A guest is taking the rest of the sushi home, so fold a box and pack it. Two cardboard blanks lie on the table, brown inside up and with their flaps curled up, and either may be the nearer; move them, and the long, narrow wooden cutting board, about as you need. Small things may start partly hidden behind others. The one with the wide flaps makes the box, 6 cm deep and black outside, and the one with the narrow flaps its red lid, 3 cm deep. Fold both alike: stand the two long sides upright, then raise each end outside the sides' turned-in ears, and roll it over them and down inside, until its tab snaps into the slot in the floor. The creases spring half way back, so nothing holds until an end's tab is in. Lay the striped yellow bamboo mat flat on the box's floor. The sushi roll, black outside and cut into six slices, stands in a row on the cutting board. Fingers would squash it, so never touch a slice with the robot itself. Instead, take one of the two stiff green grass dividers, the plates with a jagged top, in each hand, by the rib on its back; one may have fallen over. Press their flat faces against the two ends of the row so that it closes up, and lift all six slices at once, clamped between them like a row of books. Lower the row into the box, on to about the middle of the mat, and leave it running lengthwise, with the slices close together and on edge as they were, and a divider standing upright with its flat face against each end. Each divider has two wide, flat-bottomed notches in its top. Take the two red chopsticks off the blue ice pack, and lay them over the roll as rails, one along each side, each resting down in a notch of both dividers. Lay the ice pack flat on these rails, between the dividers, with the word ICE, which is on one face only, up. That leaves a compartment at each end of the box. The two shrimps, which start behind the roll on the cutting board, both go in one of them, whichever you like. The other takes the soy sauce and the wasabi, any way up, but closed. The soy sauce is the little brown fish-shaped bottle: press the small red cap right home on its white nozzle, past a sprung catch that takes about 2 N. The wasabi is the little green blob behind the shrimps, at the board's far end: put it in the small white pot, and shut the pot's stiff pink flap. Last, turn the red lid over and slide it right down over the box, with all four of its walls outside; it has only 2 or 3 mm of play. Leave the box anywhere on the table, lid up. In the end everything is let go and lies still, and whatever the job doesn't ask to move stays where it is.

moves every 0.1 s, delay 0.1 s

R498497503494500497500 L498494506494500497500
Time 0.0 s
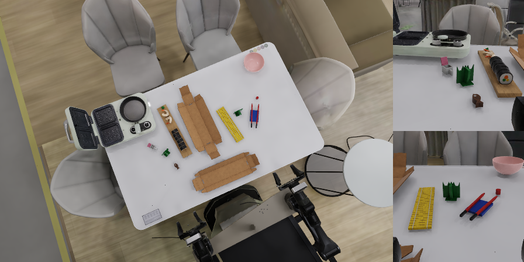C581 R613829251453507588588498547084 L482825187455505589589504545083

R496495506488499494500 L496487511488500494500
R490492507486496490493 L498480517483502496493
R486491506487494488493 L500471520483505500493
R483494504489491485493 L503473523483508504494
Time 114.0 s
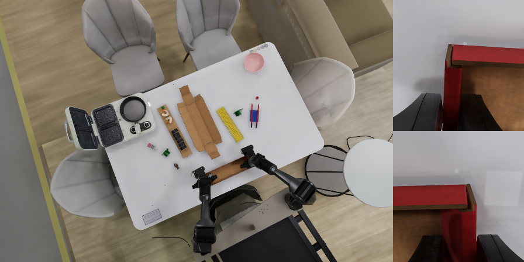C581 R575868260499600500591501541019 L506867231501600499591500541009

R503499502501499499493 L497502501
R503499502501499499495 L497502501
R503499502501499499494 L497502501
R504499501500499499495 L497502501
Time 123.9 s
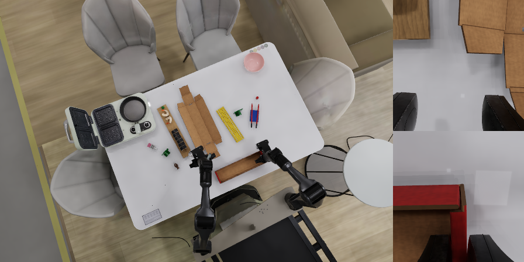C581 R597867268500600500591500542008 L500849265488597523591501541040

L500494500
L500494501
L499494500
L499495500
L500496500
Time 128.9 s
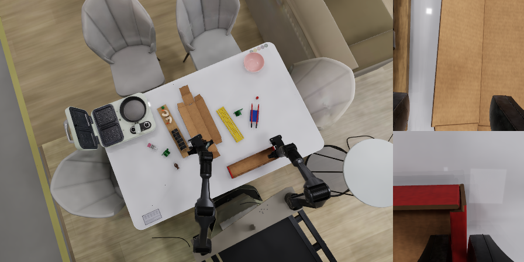C581 R617867275500600500591500541008 L496846288480588543590500543051

R535498511 L500492504503501501500
R537497513 L500493503
R535498513 L500493503
R536498513 L500493503
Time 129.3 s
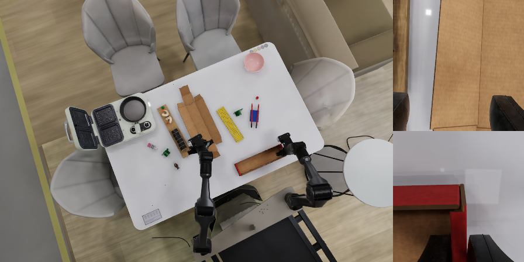C581 R628867278500600500591500540008 L496846288480588544590499543051

R537499514 L500493503
R534498513 L501493503
R536498512 L501494502
R537497511 L501495502
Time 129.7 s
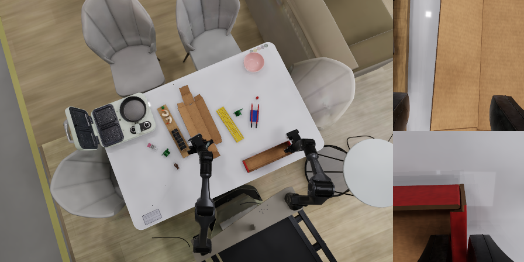C581 R641867283500600502591499541008 L496846288480587544590499543051

R534497509 L501495502
R535497510 L501495502
R537497511499498499492 L501495502
R534496510 L501495502
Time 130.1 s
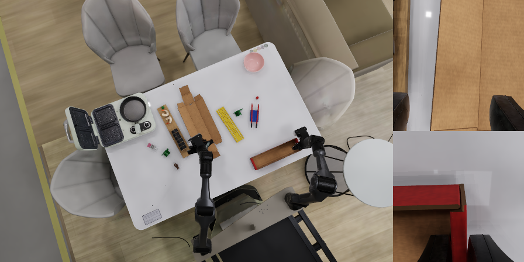C581 R653868287500600501591499541008 L496846288479587544590500543051

R535495510 L501495502
R537495511 L501495501
R535495510 L501495501
R536494510 L501495501
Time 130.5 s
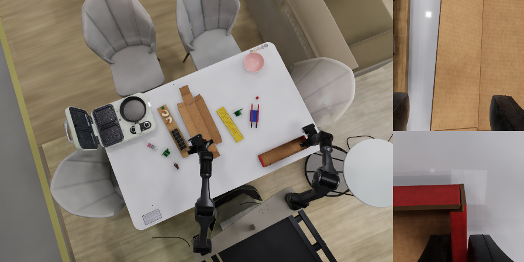C581 R665868292501600501591499541008 L496846288479587544590499543051

R537493510 L501496501
R534493509 L501497501
R531493508 L501497501
R529494508 L501497501
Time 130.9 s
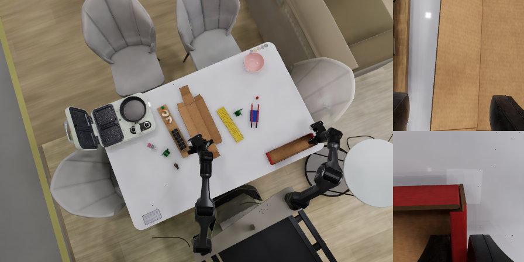C581 R677868296501600501591499541009 L496845288479587545590499543051

R525495507 L501497501
R522496505 L501497501
R514496502 L501497501
R508496500 L501497501
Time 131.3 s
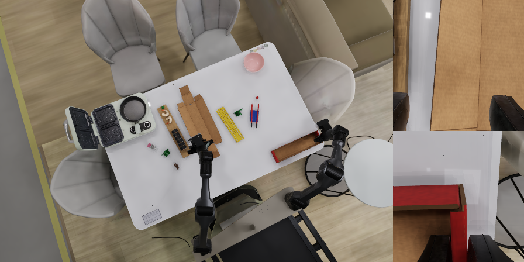C581 R685868299500600501591500541009 L496845288479587545590499543051

R504495499501499499516 L501497501
R502496499501499499516 L501497501
R502496499501500499512 L501497501
R501493499 L501497501
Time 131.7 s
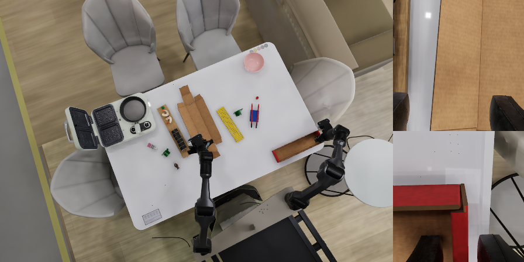C581 R686869299500600500591500542022 L496845288479587545590499543051

R501491499 L501497501
R501491499 L501497501
R501491499 L501498501
R501478499503500498500
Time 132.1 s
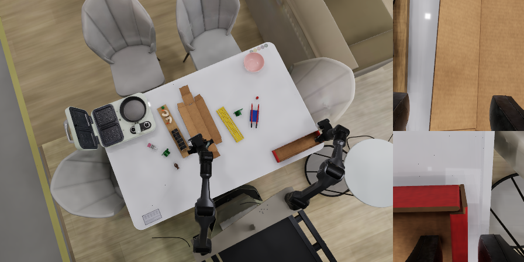C581 R686870299500600500591501542023 L496845289480587545591499542051

R501467499505500496500
R501461500507500495500
R500469499505500497500
R500473498504500497500
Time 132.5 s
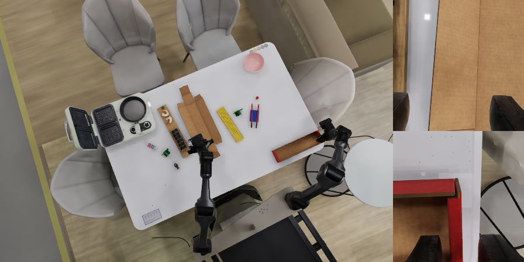C581 R686863299502600505591496542023 L496845289480587546591499542051

R500476497503500498500
R500476497503500498500
R500477497503500498500
R500479498503499498500
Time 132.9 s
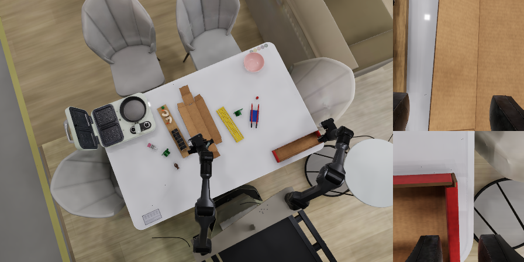C581 R687858299504600508591493541023 L496845289480587546591499542051

R499480498503499498500
R499481498503499498500
R499481498503500498500
R499483498
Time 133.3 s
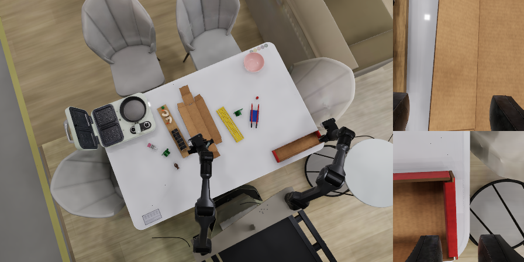C581 R687854299505599510591491541023 L496845289480587546591499542051

R499486498
R500489498
R500489499
R500489499
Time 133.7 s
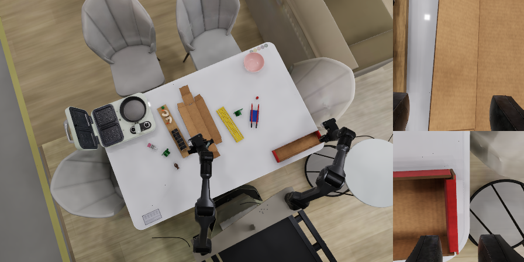C581 R687853299506599510591491541023 L496845289480587546591499542051

R500489500
R500489500
R500490500
R500489500
R500489500
R500489500
R500489500
R500489500
R501491500
R501494501
R501497501
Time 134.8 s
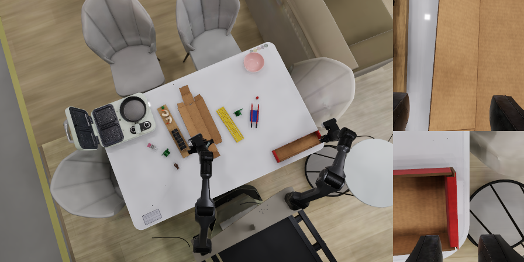C581 R686851299506599511591490541023 L496845289480587546591499542051

R501498500
R501498500
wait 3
L500514500
L500529501
L500539501
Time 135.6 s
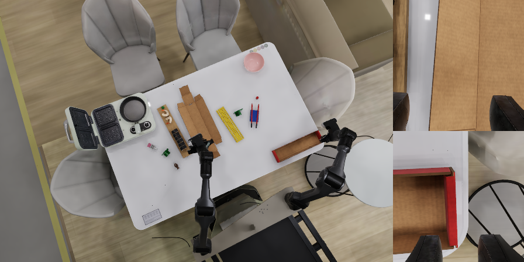C581 R686851299506599512591489541023 L496845289479587546591499542051

L500539502
L500533502
L501529502
L501525501
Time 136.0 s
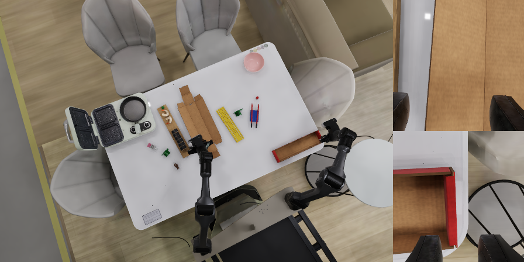C581 R686851299506599512591489541023 L496856289479586546591500542051

L501523501
L500518500
L500516499
L500515499
